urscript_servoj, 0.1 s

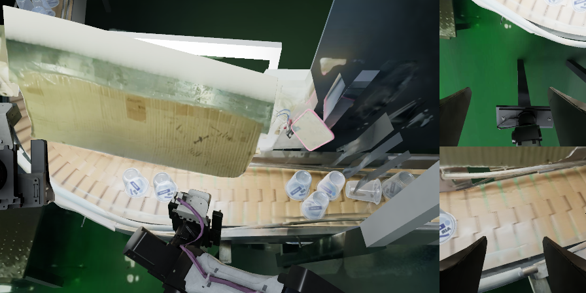R joints 57 96 50 -13 71 55, 301 -31 107, 89 -36 -29, -36 -93 6, 62. L joints 12 86 110 -87 4 11, 274 273 311, 46 2 -89, 0 -100 -2, 87. Camera 45 -46 811, 52 -4 -86, -7 -100 0
servoj([1.0035, 1.6842, 0.8767, -0.2324, 1.2328, 0.9532]) # right
rq_move(72) # right
servoj([0.2027, 1.4925, 1.9177, -1.5218, 0.0749, 0.1836]) # left
rq_move(0) # left

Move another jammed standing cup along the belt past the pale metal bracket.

servoj([0.9596, 1.5667, 0.7638, -0.3082, 1.2447, 1.0840]) # right
rq_move(74) # right
